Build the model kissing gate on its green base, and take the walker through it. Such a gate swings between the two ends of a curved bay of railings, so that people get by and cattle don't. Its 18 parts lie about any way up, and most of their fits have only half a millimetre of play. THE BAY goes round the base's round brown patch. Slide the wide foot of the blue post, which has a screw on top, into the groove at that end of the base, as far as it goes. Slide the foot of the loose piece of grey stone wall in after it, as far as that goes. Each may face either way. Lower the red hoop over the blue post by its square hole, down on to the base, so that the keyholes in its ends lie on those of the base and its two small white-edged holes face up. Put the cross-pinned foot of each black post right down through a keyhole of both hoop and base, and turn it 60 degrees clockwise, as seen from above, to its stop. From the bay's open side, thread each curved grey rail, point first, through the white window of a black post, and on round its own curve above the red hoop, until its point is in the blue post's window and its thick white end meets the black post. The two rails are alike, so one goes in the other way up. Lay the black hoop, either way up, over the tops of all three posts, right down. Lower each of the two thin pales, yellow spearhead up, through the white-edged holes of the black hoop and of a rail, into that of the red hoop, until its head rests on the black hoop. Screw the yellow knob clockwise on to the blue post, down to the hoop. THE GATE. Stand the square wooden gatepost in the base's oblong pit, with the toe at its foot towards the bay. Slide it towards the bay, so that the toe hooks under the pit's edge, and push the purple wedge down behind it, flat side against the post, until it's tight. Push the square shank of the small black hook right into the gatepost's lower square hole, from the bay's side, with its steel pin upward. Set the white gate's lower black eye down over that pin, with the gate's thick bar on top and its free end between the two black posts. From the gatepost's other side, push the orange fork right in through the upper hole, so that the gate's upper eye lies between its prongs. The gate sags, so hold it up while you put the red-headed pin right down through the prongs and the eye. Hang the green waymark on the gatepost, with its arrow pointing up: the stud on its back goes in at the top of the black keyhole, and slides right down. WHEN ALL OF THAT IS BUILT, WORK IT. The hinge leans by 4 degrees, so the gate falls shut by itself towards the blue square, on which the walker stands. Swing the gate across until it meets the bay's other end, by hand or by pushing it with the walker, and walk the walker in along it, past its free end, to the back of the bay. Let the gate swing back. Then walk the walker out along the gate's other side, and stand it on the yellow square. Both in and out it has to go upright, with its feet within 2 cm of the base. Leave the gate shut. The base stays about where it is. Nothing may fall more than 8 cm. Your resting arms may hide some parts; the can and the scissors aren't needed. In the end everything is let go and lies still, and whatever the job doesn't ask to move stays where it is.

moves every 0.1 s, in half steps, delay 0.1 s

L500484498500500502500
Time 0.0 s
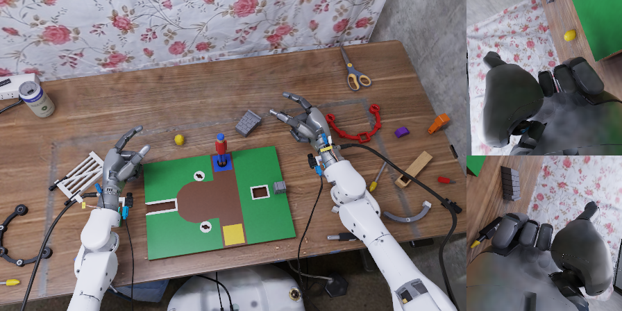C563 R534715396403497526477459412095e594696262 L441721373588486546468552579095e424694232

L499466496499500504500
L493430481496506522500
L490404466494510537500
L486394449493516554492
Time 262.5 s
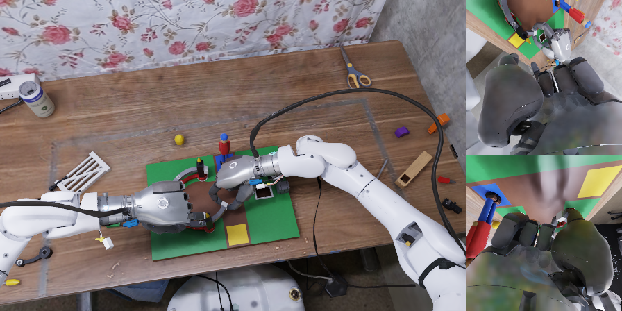C563 R494739335488596474585496447015e595679287 L474707314523595523584469544032e390654235

R500500500500500500487
R500500500500500500487
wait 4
L495510491496498499500
L491520482490496498500
L479548466478492498500
L471572453470490497500
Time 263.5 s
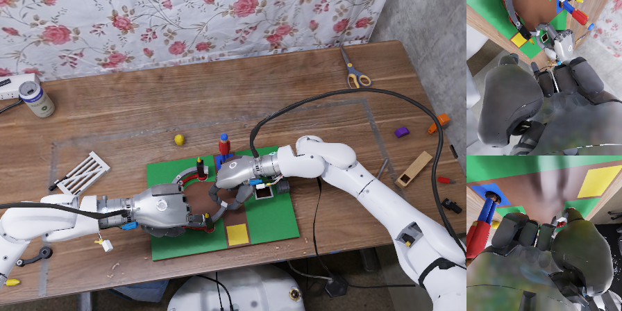C563 R494739335488596474585496447015e595679287 L473709311524595519583470547032e390655233

L467584446468490497500
L469580446470490495500
L473566457474490496500
L478556464478492498500e506522487
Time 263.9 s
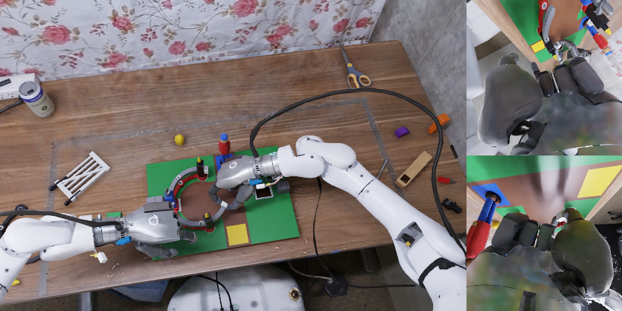C563 R494739335488596474585496447015e595679287 L468724302526597501579478558032e390657230

L486536477486494500500e508518491
L490520488490496498500
L494506497
hold
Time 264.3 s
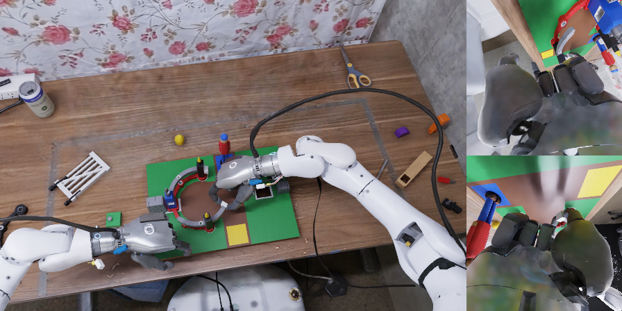C563 R494739335488596474585496447015e595679287 L465731297527596492577484562032e391660229

hold
hold
R502500498502506500490
R505500495504512503490
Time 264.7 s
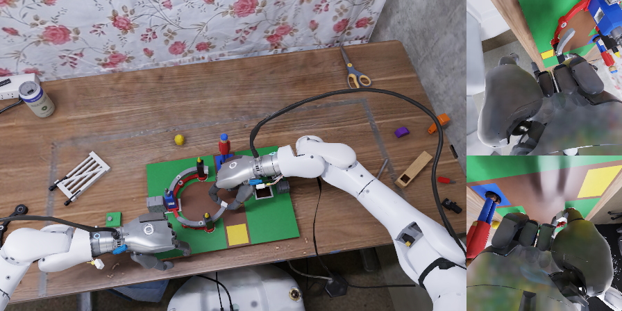C563 R494739335488596475584496446015e596679287 L465731297527596492576484562032e391660229

R507500493505514505490
R509498493505514505490
R505498497504504503490
R500498502502494500490
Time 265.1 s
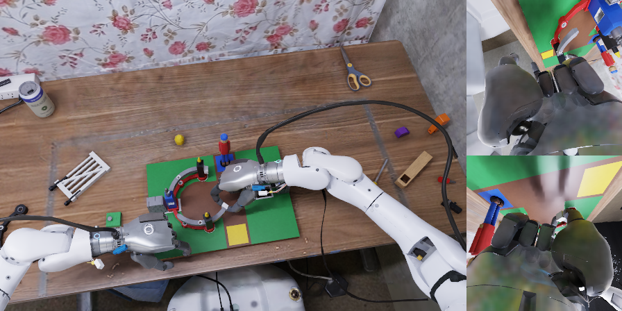C563 R495739334483596479580500440015e601681281 L465731297527596492576484562032e391660229

R499500506500494500490
hold
hold
hold
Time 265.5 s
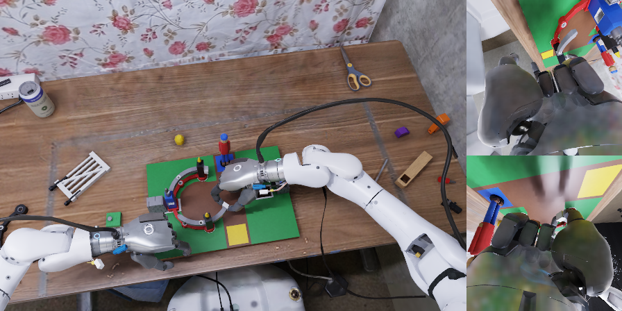C563 R495739335484596479581501442015e600681282 L465731297527596492576484562032e391660229

hold
R495496495503504496506
R491494492505506493500
R490496484505516495500
R489500480502526498500
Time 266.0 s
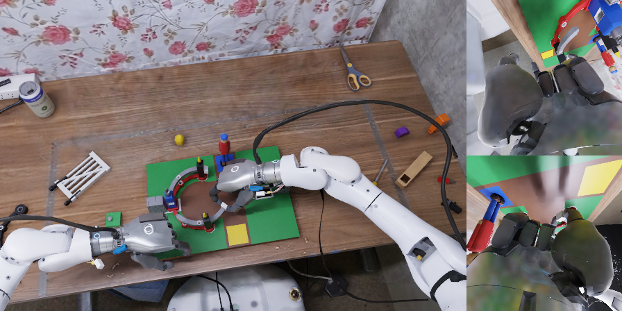C563 R494739334486597481579499438015e602682279 L465731297527596492576484562032e391660229

R490500476500532502500
R490500478500534502500
R491500478499532504500
R491500480499528506500
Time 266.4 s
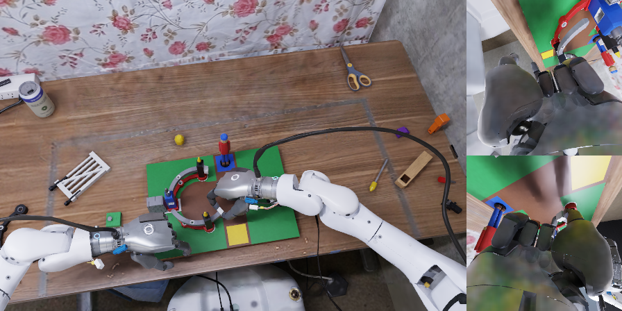C563 R491739330482597485563500422015e606686269 L465731297527596492576484562032e391660229

R494500487497520504500
R493500491498512502500
R495498493
R495500495
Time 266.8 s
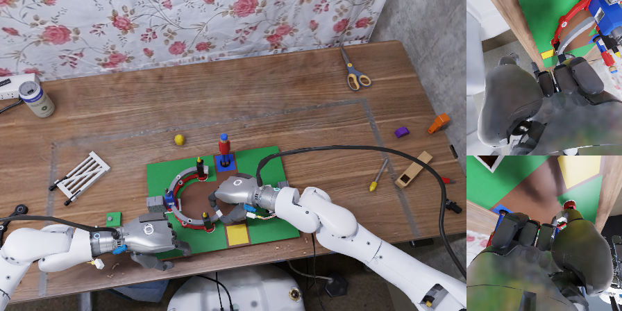C563 R491739329479597487552500415015e607689262 L465731297527596492576484562032e391660229

R495500495
R495500495
R497500495
R497500495
R495500495
R495500495
R497500495
R497500495
R495500495
R495500495
R497500495
R497498495500506500490
R497498493502510498490
R493498491502512498490
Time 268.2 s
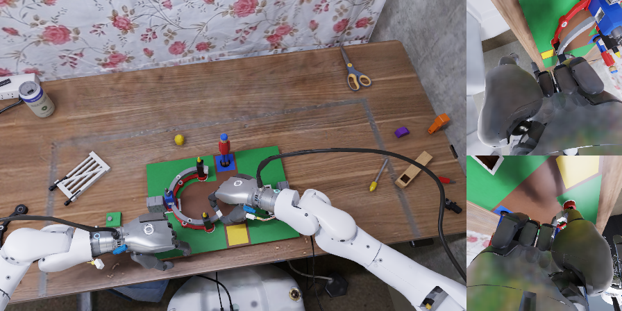C563 R491739328479597488550500413015e607690260 L465731297527596492576484562032e391660229

R489498490500514500490
R486498487500514502490
R484498487500514502490
R482498485498514502490
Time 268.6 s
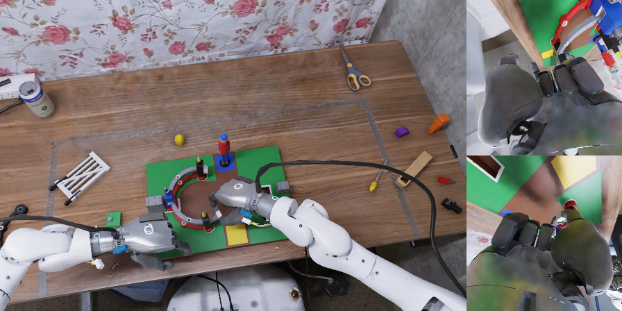C563 R490739328479598491540500408015e605693256 L465731297527596492576484562032e391660229

R483498483498512502490
R481500481497512504490
R479500480497512504490
R479500480498508502490
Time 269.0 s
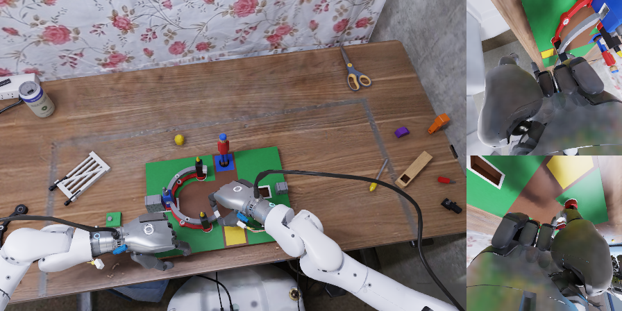C563 R489739328479598494530501405014e602695253 L465731297527596492576484562032e391660229

R481500481498506502490
R485498481
R489500482
R489500484
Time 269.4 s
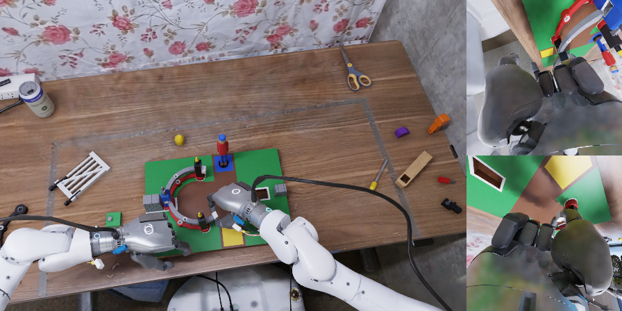C563 R488739327479598495525501403014e599697251 L465731297527596492576484562032e391660229

R489498484
R490498484
R490500486
R490500486
R490498486
R490498486
R490500486
R490500486
R490500486
R490500486
R490500486
R490500486
R490500486
R492500488497490504490
R493500491497484504490
R497500495498478502490
R500500500498476502490
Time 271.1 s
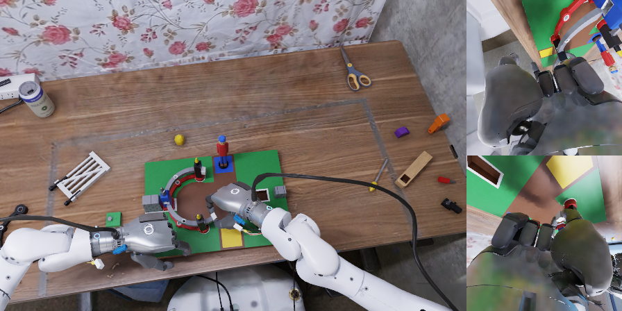C563 R487739326477597493532500405014e601696253 L465731297527596492576484562032e391660229

R507500507500476502490
R509502510500476502490
R509502510500482500490
R511502510500488498490
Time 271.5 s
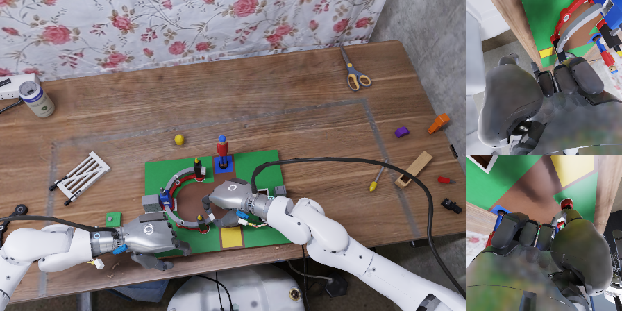C563 R486738326476596487547500412013e604692258 L465731297527596492576484562032e391660229

R509502508
R507502507
R507502507
R507502505
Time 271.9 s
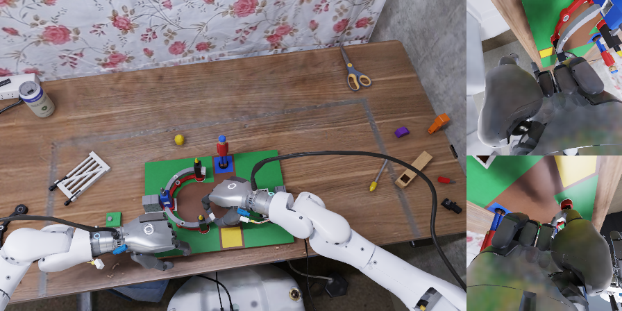C563 R486738326477596486551500414013e605691261 L465731297527596492576484562032e391660229

R507502505
R505502505
R503500505
R503500505
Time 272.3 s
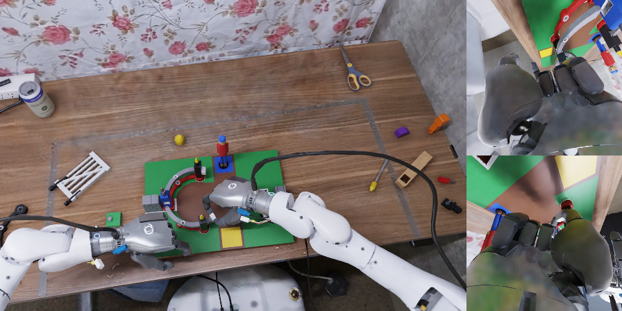C563 R487739326477596486551500414012e605691261 L465731297527596492576484562032e391660229

R503500505
R502500502
hold
hold
R498500500498506498508
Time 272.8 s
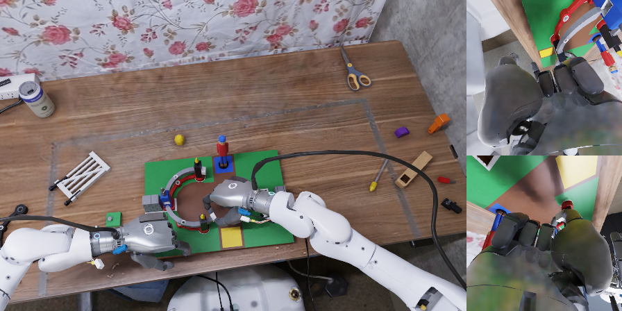C563 R487739327478596486551500414012e605691261 L465731297527596492576484562032e391660229

R494498497497510495500
R489498492498514498500
R488498490500516500500
R486498487500514502500
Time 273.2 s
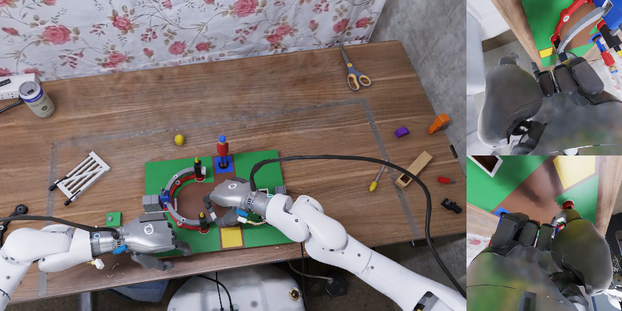C563 R487739327479597487544497410012e603693259 L465731297527596492576484562032e391660229

R488500490500512502500
R491500492
R493498495
R494498497
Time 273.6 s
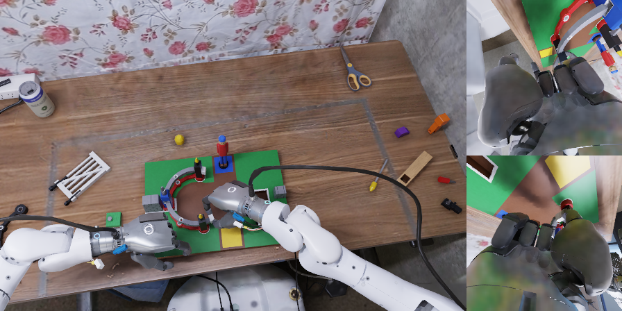C563 R486739326478597488538497407012e601695256 L465731297527596492576484562032e391660229

R494498497
R494498497
R496498497
R496500497
R496500497
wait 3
R496498497502500498500
R494498497505502497500
R493500495502506498500
R493500495502508500500
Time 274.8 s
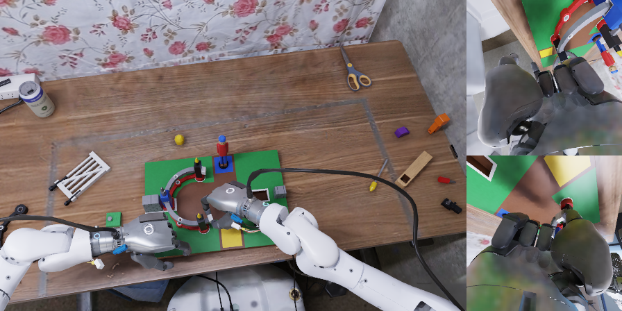C563 R485739325479597491536499407012e600696255 L465731297527596492576484562032e391660229

R493500495502512500500
R493500495500514500500
R493500495498510500500
R493498495500508500500
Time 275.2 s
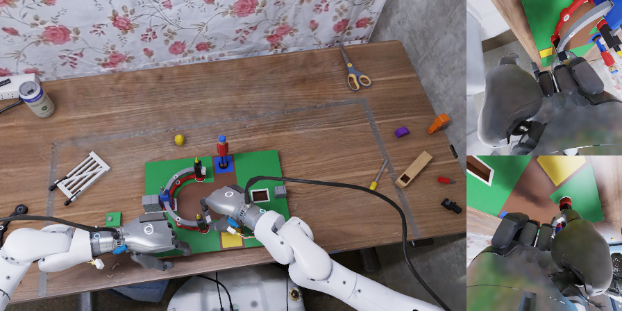C563 R484739324478597493528499404012e597698252 L465731297527596492576484562032e391660229

R494498497
R495498495
R494498497
R494498497
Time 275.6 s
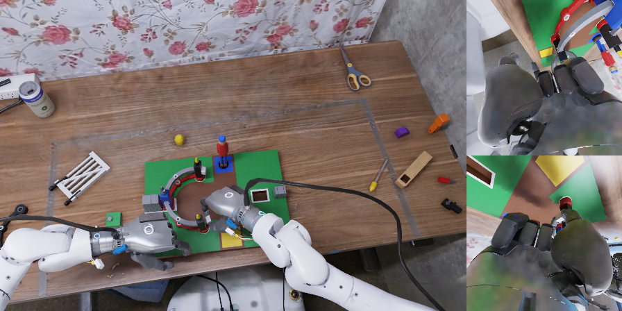C563 R484739324478597494525499403011e596698251 L465731297527596492576484562032e391660229

R494498497
R494498497
R494498497
R494498497
R494498497
R494498497
R494498497
R494498497
R494498497
R496498497500500500505
R498498498500502500500
R498498498500506500500
R498498498500510500500
R496498497500512500500
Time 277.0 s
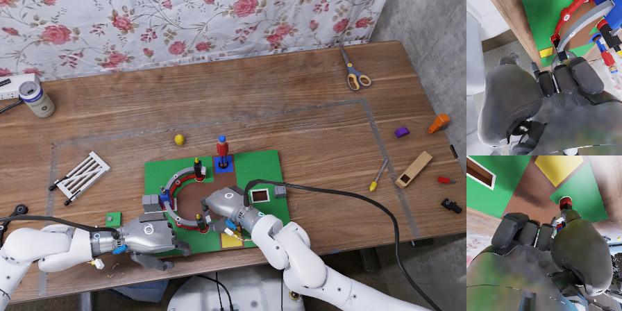C563 R484739324479598494522499403011e595699250 L465731297527596492576484562032e391660229

R496498497500510500500
R497500495500508500500
R496498497500506502505
R496498497
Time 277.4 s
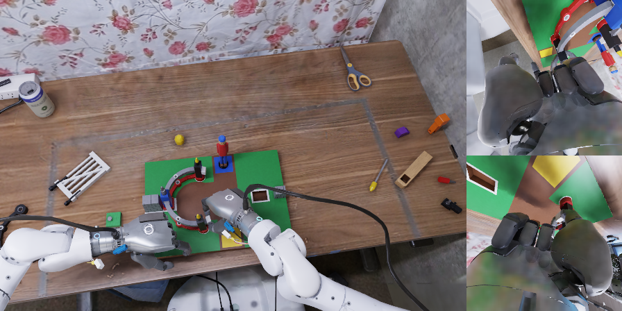C563 R484739324479598496516500401010e593700248 L465731297527596492576484562032e391660229

R496498497
R496498497
R496498497
R496498497
R496498497
R496498497
R496498497
R496498497
R496498497
R496498497
R496498497
R496498497
R496498497500498498507
R496498497500496498500
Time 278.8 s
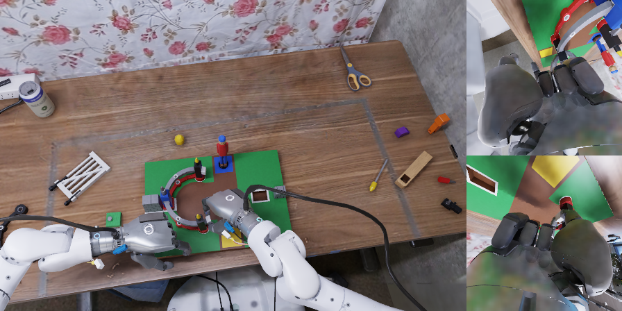C563 R484739324478598496515500401010e592701248 L465731297527596492576484562032e391660229

R496498499500494500500
R496500499502492500500
R496500497500494502500
R496500497499496506500
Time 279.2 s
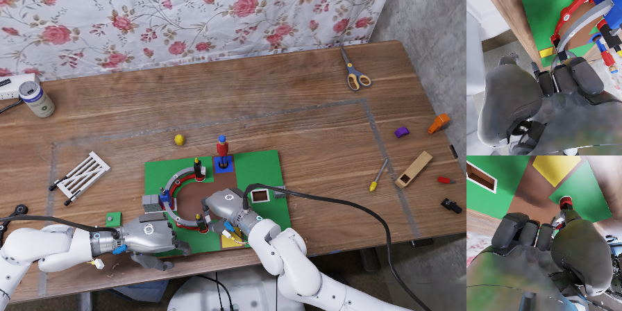C563 R483739324479598496517500402010e593700249 L465731297527596492576484562032e391660229

R496498497500500500500
R495498495503502492500
R493500495500504498500
R496500497497506506500
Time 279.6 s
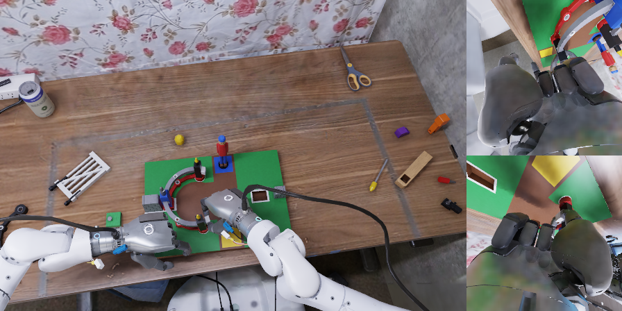C563 R483739324479598497517500401010e592701249 L465731297527596492576484562032e391660229

R498500498500508502500
R498500498501506496500
hold
hold
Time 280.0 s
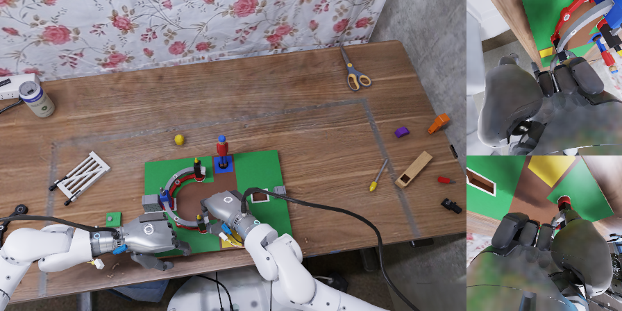C563 R482739324478598497512500401010e590701247 L465731297527596492576484562032e391660229

hold
hold
R500500500500500500525
R500500500500500500525
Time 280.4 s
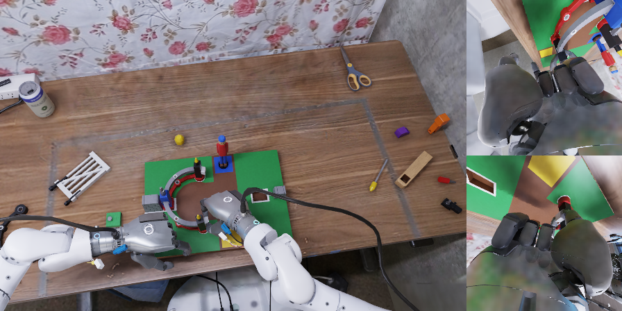C563 R482739324478598497512500401014e590701247 L465731297527596492576484562032e391660229

R500500500500500500511
hold
hold
hold
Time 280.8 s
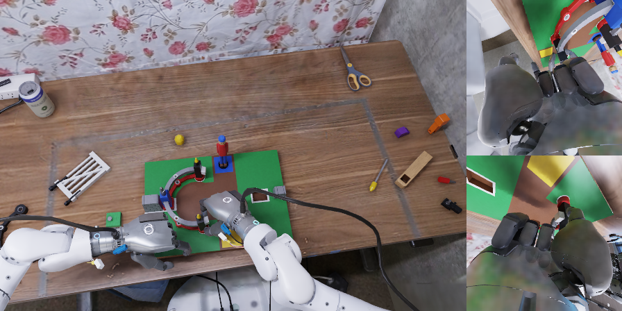C563 R482739323478598497513500401029e590702247 L465731297527596492576484562032e391660229

hold
R502492502
R502484502
R502474502
R502470502
R500464502
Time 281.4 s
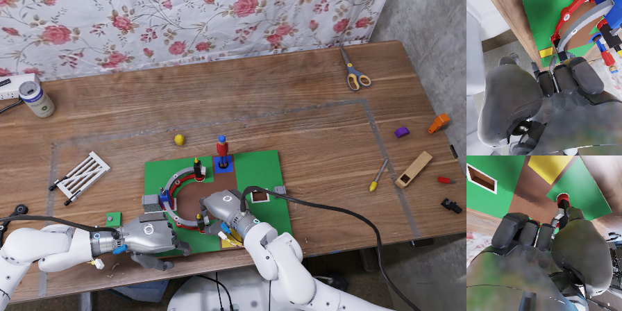C563 R482735323478598497513499401029e590701248 L465731297527596492576484562032e391660229

R500460502
R498468502
R498478502
R500490500
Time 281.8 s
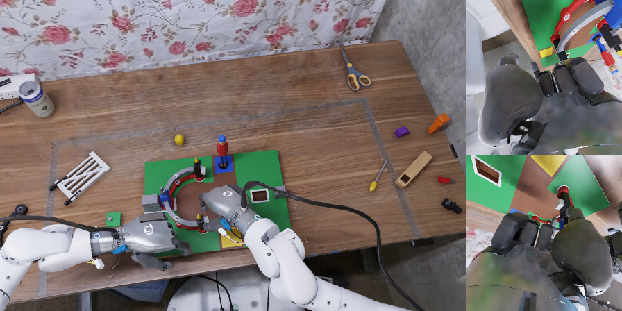C563 R482729323478598497512500401029e589701250 L465731297527596492576484562032e391660229

R500496500
hold
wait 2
L488490500502498502500
L476482500503494505500
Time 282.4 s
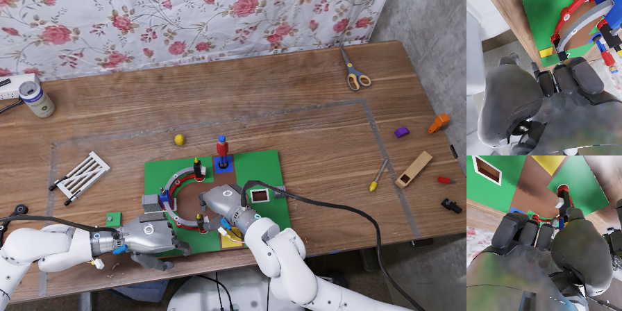C563 R482728323478598497513500401029e589701251 L464731297527596492576484563032e391659228

L437486502509486510500
L411494499512482514500
L405504496509482518500
L418506494508482515500
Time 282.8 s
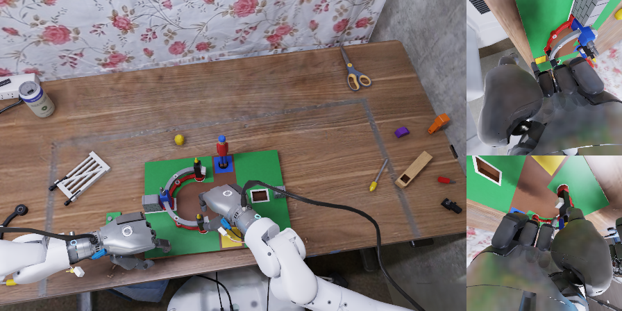C563 R482728323478598497513500401029e589701251 L451728298520598501570485570032e387649221

L422508495506482513500e503484448
L417506498508482513500
L400506505510478516500
L392508504509476520500e511520433
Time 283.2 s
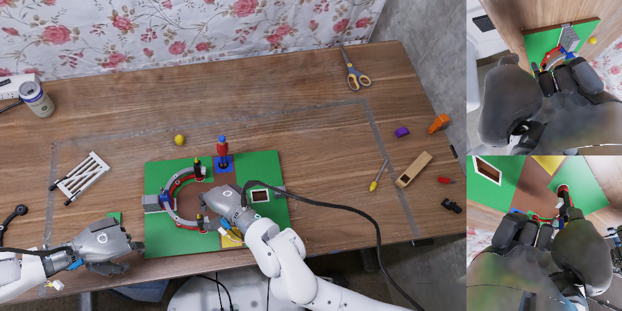C563 R482728323478598497513500401029e589701251 L435730298510599507562488577032e387644211

L376512503508470524500e518554418
L365508508510466524500
L356508510509466528500
L357512506507464530500
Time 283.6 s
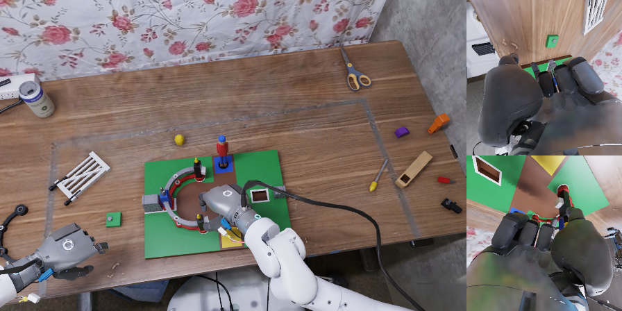C563 R482728323478598497513500401029e589701251 L409734298490599513547493588032e390650198

L360516503505464529500e519530457
L364518503505466531500e518530466
L381516508505470529500
L395516509504474527500
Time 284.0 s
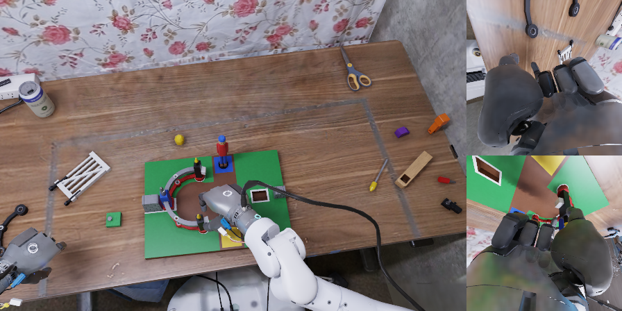C563 R482728323478598497513500401029e589701251 L381739298466593510525498597032e394655190

L420520503503480521500
L439522502501484516500
L462524500499490508500
L478518500499496504500
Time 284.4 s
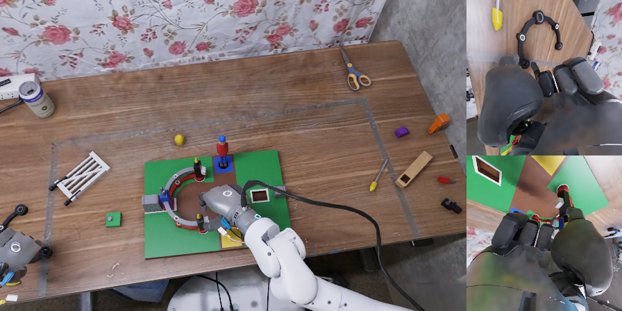C563 R482728323478598497513500401029e589701251 L365743299452587506511499599032e395658189

L490510500
L498504502
hold
hold
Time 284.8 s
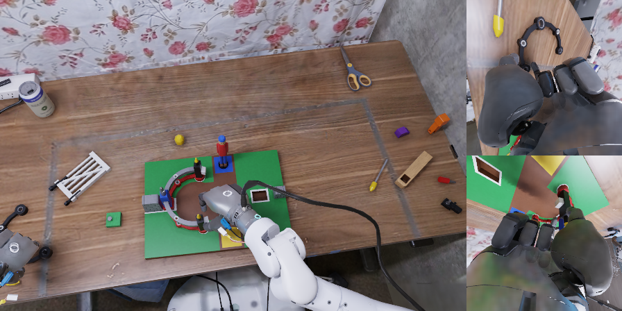C563 R482728323478598497513500401029e589701251 L363745299451587505510500600032e395658190

hold
L491504503
L485508504500504500500
L479520503
L478532500
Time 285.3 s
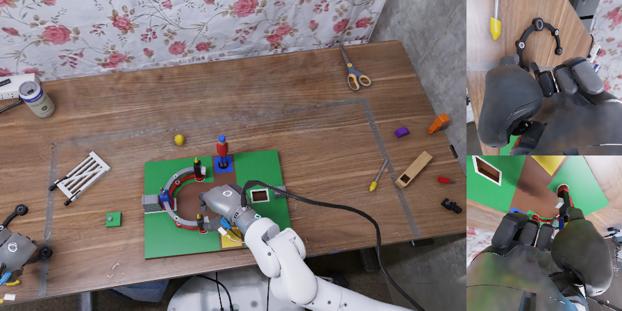C563 R482728323478598497513500401029e589701251 L361746300451587506511499599032e394658192

L480536499
L484534499
L486528502
L486526500
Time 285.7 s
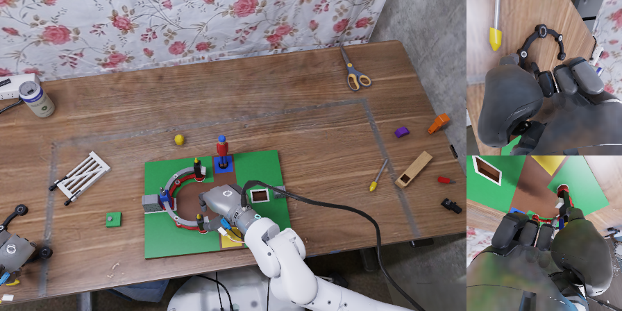C563 R482728323478598497513500401029e589701251 L357752300451587506512500599032e394660196

L488520500
L492518501
L496510501
hold
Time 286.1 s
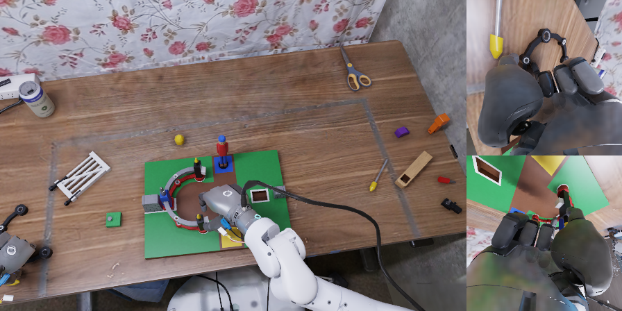C563 R482728323478598497513500401029e589701251 L355756300451587506512500599032e394661198

hold
hold
L500500500498500500467
L500500500498500500467
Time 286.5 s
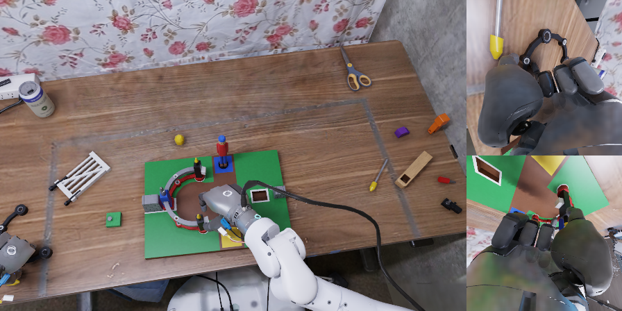C563 R482728323478598497513500401029e589701251 L355756300451587506511500599025e394661199

L500500500500500500487
L500500498500500500487
L500500498500500500487
hold
hold
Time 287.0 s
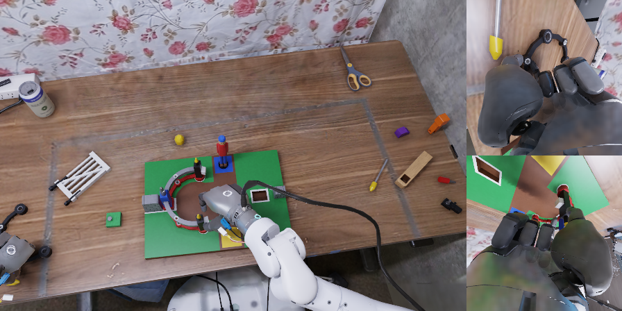C563 R482728323478598497513500401029e589701251 L355756300451587506512500599017e393661199

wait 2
R500484502 L502486500
R500470502500496500500 L500472500
R502442511499484506500 L501458504
R509424520496476510500 L503452507504498501490
R520414540499476520500 L530446513511488496490
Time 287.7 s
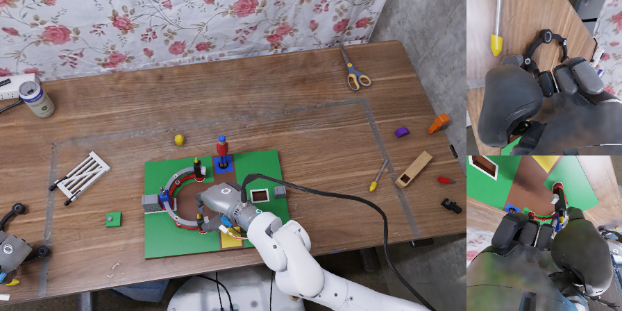C563 R482722322476597492522497402029e592699254 L356751300451587505511500599017e394659196

R519416542497476528500 L556442516515480492490
R529422545498482538500 L591438523519480485490
R529426545498486548500 L610430531522480477490
R532440542499494553500 L622432535522488475490
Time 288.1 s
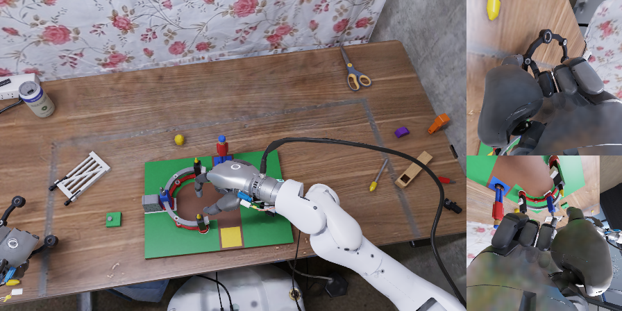C563 R483705326455588482540502408029e601694257 L369740303458591507496490599017e399663186

R530450539499500553500 L624438535518496475490
R524468528499502544500 L626442533514506476490
R518476523500504538500 L626446533514512478490
R510486514500504526500 L629450532511520482490
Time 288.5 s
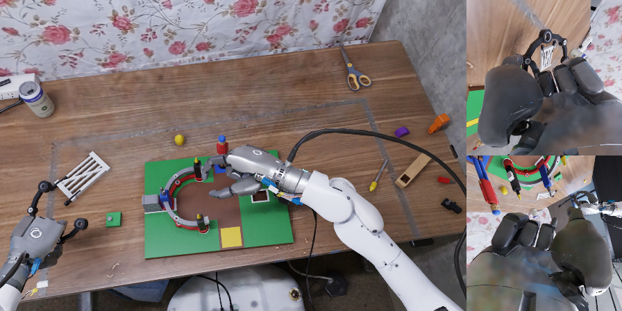C563 R487694332428567481539517410029e604695250 L394728309475595518492480598017e405668180

R507494509501502516500 L630454532509526485490
R503494505500502510500 L630454534507534493490
R503498505 L630456532506540499490
R504498503 L632456532503544509490
